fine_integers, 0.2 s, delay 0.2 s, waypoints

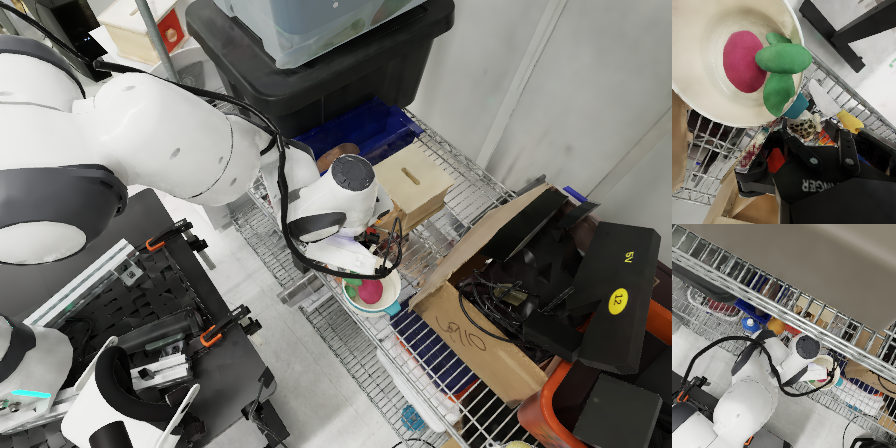R 638 -101 19, 7 11 -99, -63 78 5, 67. Camera 367 -444 855, 30 42 -86, 81 -58 0
63774,-10093,1878,-10057,28672,1283,6695

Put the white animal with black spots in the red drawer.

63981,-10235,1388,-9725,28672,1122,6765
